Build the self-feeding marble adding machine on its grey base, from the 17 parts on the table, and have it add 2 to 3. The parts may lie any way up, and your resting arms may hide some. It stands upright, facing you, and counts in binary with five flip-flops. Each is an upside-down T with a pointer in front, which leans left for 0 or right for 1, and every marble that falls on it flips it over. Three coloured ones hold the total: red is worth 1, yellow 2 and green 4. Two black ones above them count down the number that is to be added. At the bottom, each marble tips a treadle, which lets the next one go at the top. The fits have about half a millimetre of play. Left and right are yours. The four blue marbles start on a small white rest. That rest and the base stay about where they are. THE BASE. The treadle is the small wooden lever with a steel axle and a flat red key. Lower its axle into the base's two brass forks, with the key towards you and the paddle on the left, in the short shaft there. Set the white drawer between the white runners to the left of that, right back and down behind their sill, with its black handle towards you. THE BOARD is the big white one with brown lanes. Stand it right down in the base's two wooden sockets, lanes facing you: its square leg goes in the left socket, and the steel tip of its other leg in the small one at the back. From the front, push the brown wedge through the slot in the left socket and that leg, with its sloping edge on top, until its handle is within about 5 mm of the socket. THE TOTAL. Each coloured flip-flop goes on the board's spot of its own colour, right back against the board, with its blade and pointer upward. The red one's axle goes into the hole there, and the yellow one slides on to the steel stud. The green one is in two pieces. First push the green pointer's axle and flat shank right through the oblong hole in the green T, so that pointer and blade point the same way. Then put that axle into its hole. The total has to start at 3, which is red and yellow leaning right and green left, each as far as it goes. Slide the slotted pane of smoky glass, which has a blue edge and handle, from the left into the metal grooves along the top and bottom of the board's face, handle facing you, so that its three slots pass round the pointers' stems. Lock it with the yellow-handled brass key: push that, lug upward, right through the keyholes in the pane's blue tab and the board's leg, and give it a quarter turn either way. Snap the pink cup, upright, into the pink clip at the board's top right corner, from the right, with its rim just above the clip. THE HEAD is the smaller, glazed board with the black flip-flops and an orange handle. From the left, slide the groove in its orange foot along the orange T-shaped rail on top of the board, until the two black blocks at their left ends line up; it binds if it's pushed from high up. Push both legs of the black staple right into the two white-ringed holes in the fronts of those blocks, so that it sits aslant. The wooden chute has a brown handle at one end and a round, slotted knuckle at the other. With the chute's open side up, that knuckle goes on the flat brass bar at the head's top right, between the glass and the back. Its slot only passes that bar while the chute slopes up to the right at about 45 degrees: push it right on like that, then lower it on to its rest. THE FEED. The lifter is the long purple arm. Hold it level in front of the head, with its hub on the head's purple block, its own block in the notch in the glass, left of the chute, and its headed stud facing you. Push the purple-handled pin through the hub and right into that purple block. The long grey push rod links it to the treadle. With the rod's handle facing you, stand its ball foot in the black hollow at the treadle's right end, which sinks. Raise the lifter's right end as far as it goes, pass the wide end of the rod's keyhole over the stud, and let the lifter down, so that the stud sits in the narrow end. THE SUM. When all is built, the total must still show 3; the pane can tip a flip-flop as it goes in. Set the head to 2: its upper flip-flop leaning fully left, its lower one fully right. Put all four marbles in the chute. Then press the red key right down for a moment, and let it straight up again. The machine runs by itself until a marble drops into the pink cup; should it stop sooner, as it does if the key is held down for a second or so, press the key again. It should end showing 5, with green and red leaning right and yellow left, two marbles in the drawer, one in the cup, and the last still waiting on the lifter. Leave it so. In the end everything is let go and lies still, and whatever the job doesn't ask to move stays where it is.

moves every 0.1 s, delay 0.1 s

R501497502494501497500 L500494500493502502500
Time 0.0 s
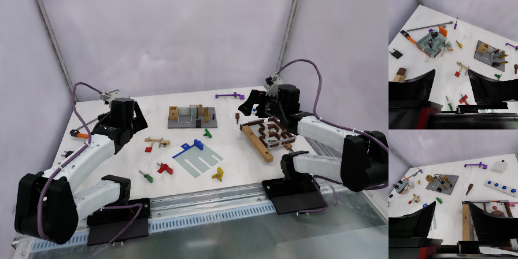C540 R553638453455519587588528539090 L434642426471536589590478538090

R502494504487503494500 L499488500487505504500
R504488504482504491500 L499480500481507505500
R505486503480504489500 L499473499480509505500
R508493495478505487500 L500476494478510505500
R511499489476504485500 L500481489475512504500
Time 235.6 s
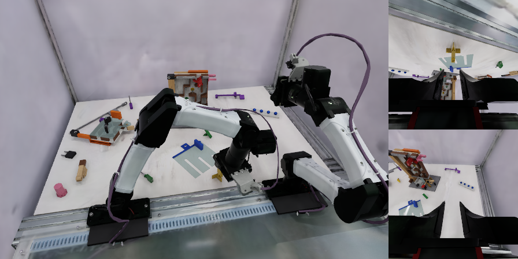C540 R572615438478524595597499523039 L523663394490596525411503454041

L498499499
hold
hold
hold
hold
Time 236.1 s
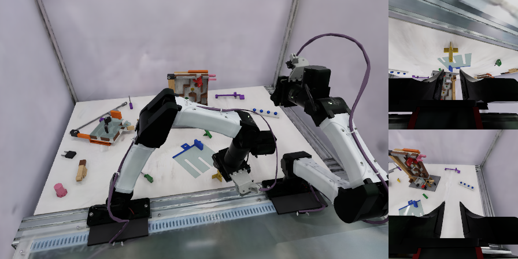C540 R572615438478524595597499523039 L522662393489596524411501455041

hold
L501509502
L500516503499501499500
L500519503
L498522503
L499520503
L499519503
L499516503
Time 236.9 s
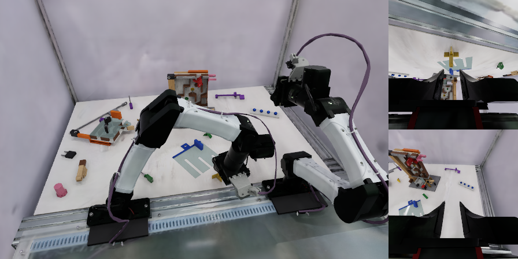C540 R572615438478524595597499523039 L523667393490597524410502456041

L498515503
L498515503
L497514503
L496514503
L496513503
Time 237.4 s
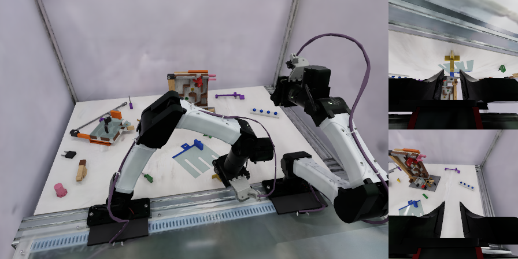C540 R572615438478524595597499523039 L523670393491597524410502457041

L496511503
L496509503
L496508503
L496507503
L495507503
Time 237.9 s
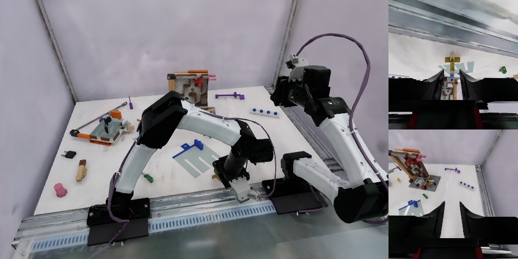C540 R572615438478524595597499523039 L523671393491597524410502457041

L495506503
L497504503
L500502502
L501500500
hold
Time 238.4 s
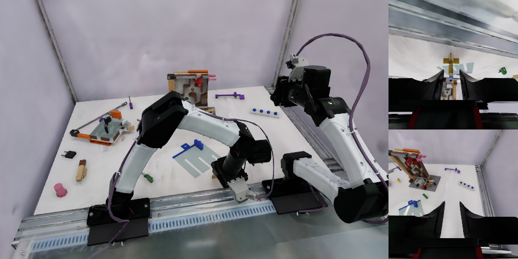C540 R572615438478524595597499523039 L522673394490597524410502456041

hold
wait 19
L500499501500500500460
L500499501500500500460
L500499501500500500474
L500499500500500500490
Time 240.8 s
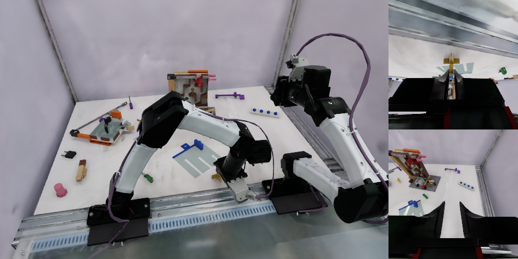C540 R572615438478524595597499523039 L522673394490597524410501456011

L501499500500500500490
L501500500500500500490
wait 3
L501479502501498498490
L500459504502497496490
L498456512505492491490
L493459519507487486490
L487468524509483482490
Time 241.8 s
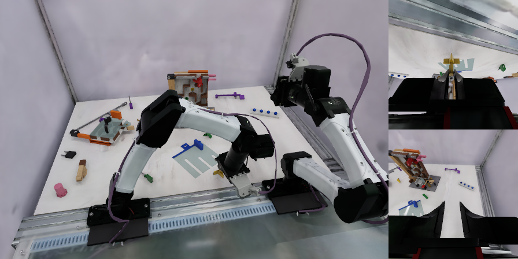C540 R572615438478524595597499523039 L523667395492597524411504454011

L486477527509480481490
L489485527510480480490
L494488528510479478490
L497488529511479477490
L498485529511479475490
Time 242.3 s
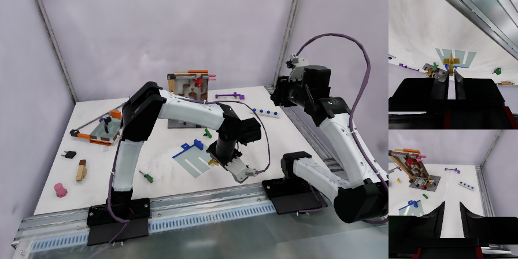C540 R572615438478523595597499523039 L517661403502595530425522437011

L499482530512479475490
L499482530512479474490
L499482530512479474490
L498482530512479474490
L498482531512479474490
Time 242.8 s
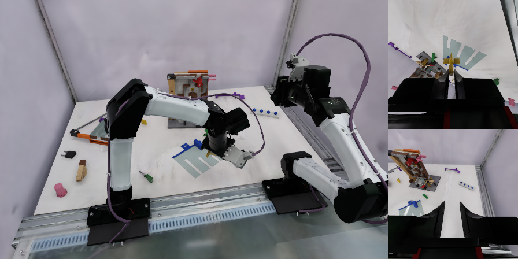C540 R572615438478523595597499523039 L513659413515590542451543425011

L499481531513479474490
L499480531513478474490
L499479531513478473490
L499478532513478473490
L498478532514478473490
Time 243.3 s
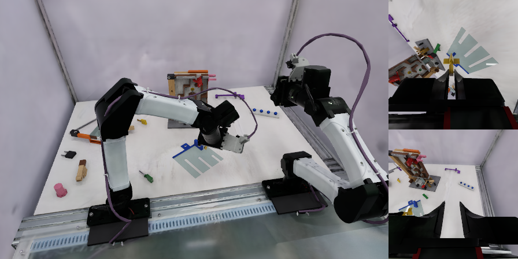C540 R572615438478523595597499523039 L510657421522582553476557421011

L498477532514478473490
L497477532514478472490
L497475532514478472490
L496474532515477472490
L497473532515477472490
